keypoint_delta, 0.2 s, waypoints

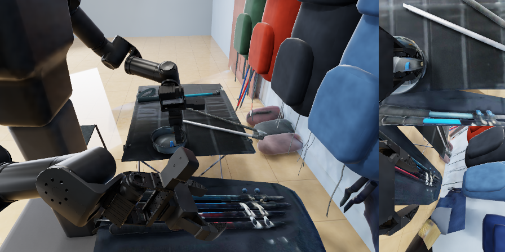R 66 468 338, 77 56 30, 36 1 -93, 94. L -44 610 798, 10 99 0, 3 0 -100, 23. Camera 627, 0 56 83, 100 0 0

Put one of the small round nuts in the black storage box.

L500500500500500506501500494
